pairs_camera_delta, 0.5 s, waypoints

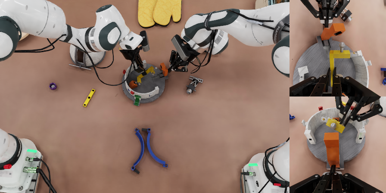R 120 -127 1187, -59 54 60, -40 -84 36, 1. L -5 -113 1152, 43 64 64, 7 68 -73, 8. Camera 1090, 0 -38 -92

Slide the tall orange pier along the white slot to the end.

R: position x=-16 y=+5 z=+0 rotation rx=+0.5 ry=+0.3 rz=+0.5 grip=+1 | L: position x=-11 y=+6 z=+2 rotation rx=+0.2 ry=+0.5 rz=+0.6 grip=-8
